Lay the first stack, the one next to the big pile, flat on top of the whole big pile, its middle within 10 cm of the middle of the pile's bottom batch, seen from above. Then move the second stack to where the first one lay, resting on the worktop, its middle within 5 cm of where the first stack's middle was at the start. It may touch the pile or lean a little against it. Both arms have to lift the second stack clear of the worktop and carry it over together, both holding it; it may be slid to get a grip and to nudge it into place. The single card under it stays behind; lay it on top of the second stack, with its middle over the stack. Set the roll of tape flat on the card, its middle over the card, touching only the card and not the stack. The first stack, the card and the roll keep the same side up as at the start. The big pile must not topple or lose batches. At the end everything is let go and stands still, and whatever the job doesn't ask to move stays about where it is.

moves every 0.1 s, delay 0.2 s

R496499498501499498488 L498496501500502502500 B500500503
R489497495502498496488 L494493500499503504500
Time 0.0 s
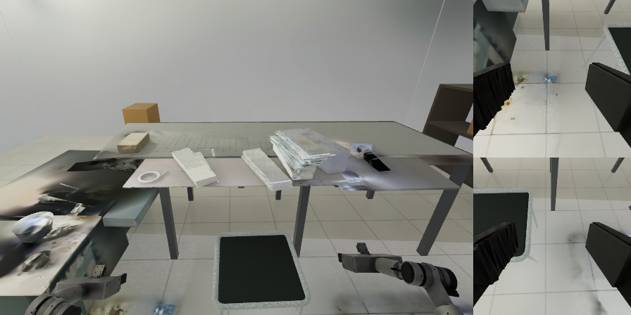C525 R604668399502567574600499498072e604628271 L390678387501567574600498500072e386630259 E500525

R488496493502497495500 L492490501500504505500
R487497493503497494500 L492489501500504506500e477495504
R487497493503497494500 L491490501499504506500e477494505
R486497493502497495500 L491490501499505507500
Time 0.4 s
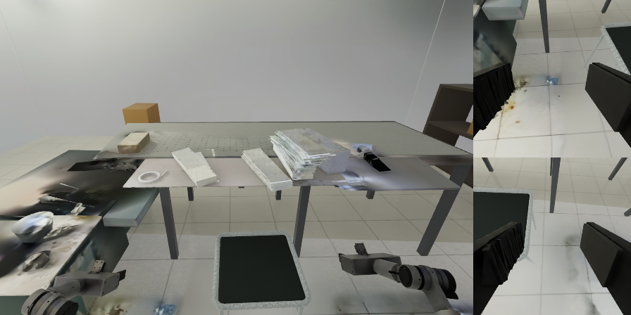C525 R601665397505564577599489502060e603628268 L389672388502566575600505493072e382628260 E500525

R489497495502498496500 L493492501500503505500
R489497494502497496500 L493492501500503504500
R488497493502497495500 L492491501499504505500
R487496493503497495500 L491489501499504506500
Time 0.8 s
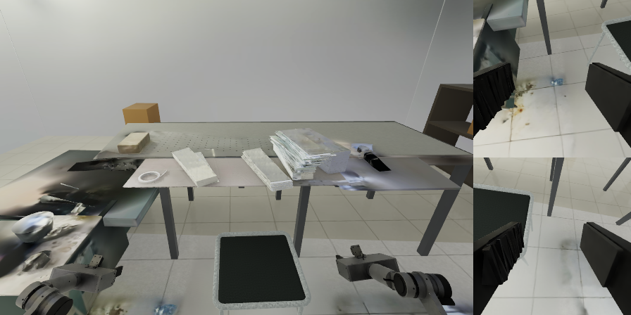C525 R598664395507561579598483505060e601629265 L387668389502566575599512488072e376627262 E500525

R486496493503497495500e501501491 L492489501499504506500
R487497493502497494500e503501492 L492490501500504506500
R490498495501498496500 L494494501500502504500
R491497495502498497500 L493494500499502504500
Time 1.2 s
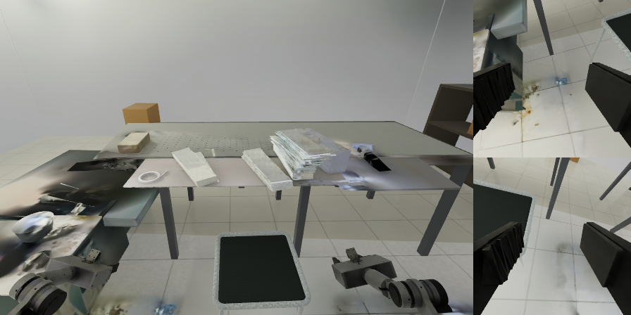C525 R593662392509558581596473509060e601629261 L385663390501566575596520481072e371625264 E500525

R488496494503497496500 L493491501499504505500
R486497493502497495500 L492489502500504506500
R487497493502498495500 L492490501500504506500
R487496493503497495500e504501494 L492489501499504506500
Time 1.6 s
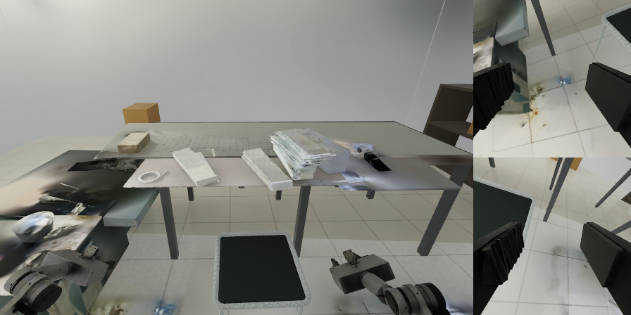C525 R591661390510554583594466510060e601630258 L383659391500566575594526476072e368623266 E500525

R490498495502498497500e510500497 L493494500499502504500
R491497496502498496500 L493494501500503504500
R488496494502497495500 L492491501500504505500
R487496493502497495500 L492490501499504506500
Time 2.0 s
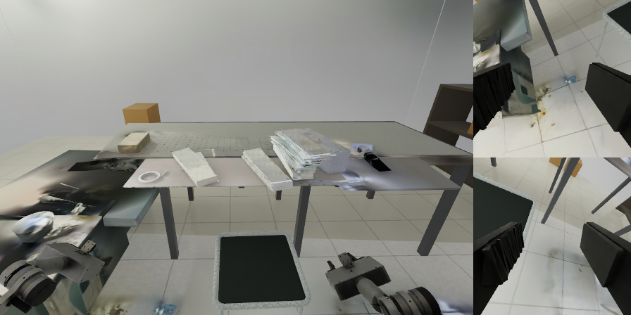C525 R588659388512550586590459512060e601630255 L381655392500566575590532471072e363621268 E500525

R487495493503497495500 L492489501499504506500
R487496493503497495500e504500495 L491489502500504506500
R490498495502498497500e507500499 L493494501500502504500
R490497496502497497500 L494494500499502504500
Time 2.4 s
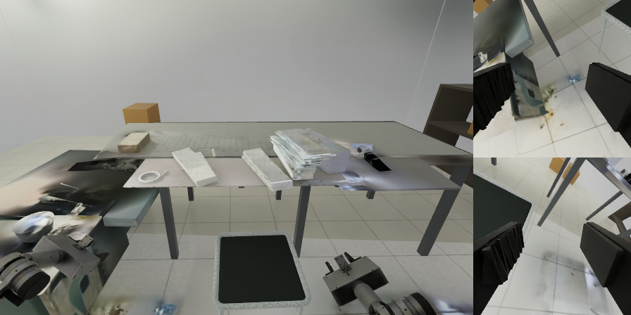C525 R582657385512546588586451514060e601630253 L378649393500566575585539465072e359618270 E500525

R489496494502497495500 L493491501499504505500
R487496493502497495500 L491489502500504506500
R486495493503497495500 L491489501500504506500
R487495493503497495500e504500497 L492489501499504506500
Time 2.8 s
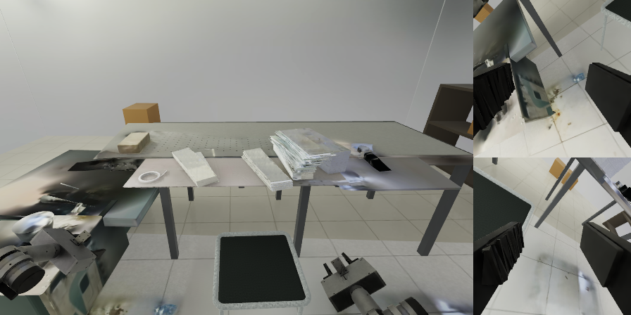C525 R580656383512543590582444516060e603630251 L377645394500566575580545461072e355615272 E500525

R490498495502498497500e508500502 L493494501499502504500
R491497496502498496500 L494493501500502504500
R488496494502497495500 L493491501499503505500
R486496493502497495500 L491489502499504506500
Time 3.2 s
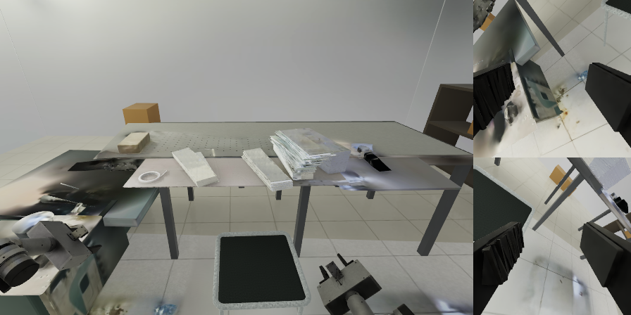C525 R577654381513538591576438516060e603630250 L375641394499566575575550457072e351612274 E500525

R487495493503497495500 L491489502500504506500
R487495493503497495500e505500499 L491489502500504506500
R491498495502498497500e508500503 L493494501499502504500
R490496496502497497500 L493494501499502504500
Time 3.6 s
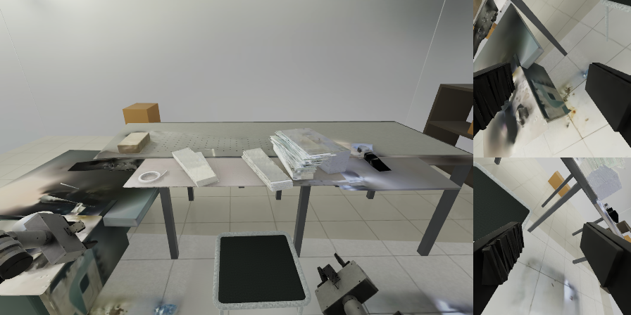C525 R573653378512535593570431517060e603630248 L373635396499566575568556452072e348608276 E500525

R488495494502497495500 L493491501500504505500
R487495493503497495500 L491489501500504506500
R486495493503497495500 L491489501499503506500
R487496493502497495500e505500502 L491489502499503506500
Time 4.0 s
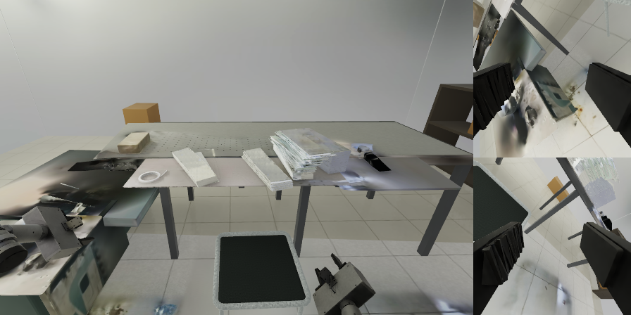C525 R569650376511529595563424516060e605630248 L371631397499565576560561448072e344604278 E500525

R490497495502498497500e507500505 L493493501500502504500
R490496496502497497500 L493493501500503504500
R488495494502497495500 L492491501499504505500
R487495493503497495500 L491489502499503505500
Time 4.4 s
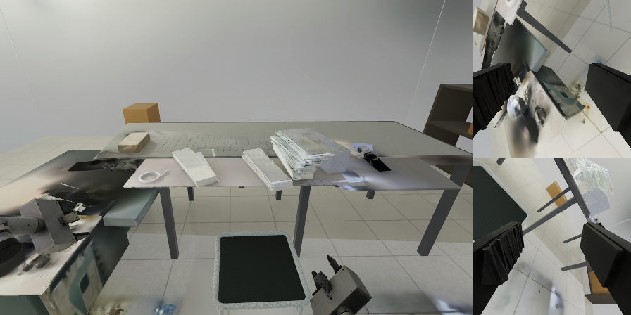C525 R566649374510527596558420516060e606630247 L369627397499565576554564445072e341601279 E500525

R488495493503497495500 L491489502500503506500
R487495493503497495500 L491489502500504506500
R490497495502498497500e504500504 L493494500499503504500
R490497495501498497500e506500505 L493493501499502504500
